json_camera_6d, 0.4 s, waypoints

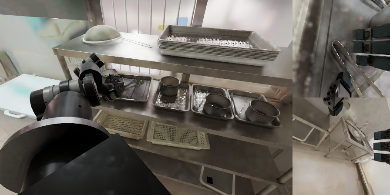R 714 618 429, 33 22 92, -79 -46 40, 114, tips -112 -40 144, -162 -174 131, -136 -195 131, -109 -214 123. L -240 -55 1221, -2 81 58, -62 -47 63, 31, tips -112 67 130, -110 113 126, -76 120 126, -55 140 119. Base. Head 49 39. Camera 751, 1 -78 -63
{"right": {"position": [0.714, 0.618, 0.429], "rotation": [-0.511, 0.859, -0.018, -0.792, -0.463, 0.398], "gripper": 0.114, "thumb": [-0.112, -0.040, 0.144], "index": [-0.162, -0.174, 0.131], "middle": [-0.136, -0.195, 0.131], "ring": [-0.109, -0.214, 0.123]}, "left": {"position": [-0.240, -0.055, 1.221], "rotation": [-0.787, 0.346, -0.511, -0.617, -0.472, 0.630], "gripper": 0.031, "thumb": [-0.112, 0.067, 0.130], "index": [-0.110, 0.113, 0.126], "middle": [-0.076, 0.120, 0.126], "ring": [-0.055, 0.140, 0.119]}, "base": [0.000, 0.000, 0.000], "head": [0.851, 0.681]}

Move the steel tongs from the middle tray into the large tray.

{"right": {"position": [0.714, 0.618, 0.429], "rotation": [-0.511, 0.859, -0.018, -0.791, -0.463, 0.400], "gripper": 0.114, "thumb": [-0.112, -0.040, 0.144], "index": [-0.162, -0.174, 0.131], "middle": [-0.136, -0.195, 0.131], "ring": [-0.109, -0.214, 0.123]}, "left": {"position": [-0.240, -0.053, 1.215], "rotation": [-0.690, 0.414, -0.594, -0.724, -0.414, 0.552], "gripper": 0.065, "thumb": [-0.111, 0.059, 0.136], "index": [-0.126, 0.133, 0.135], "middle": [-0.098, 0.150, 0.135], "ring": [-0.075, 0.170, 0.127]}, "base": [0.000, 0.000, 0.000], "head": [0.851, 0.681]}
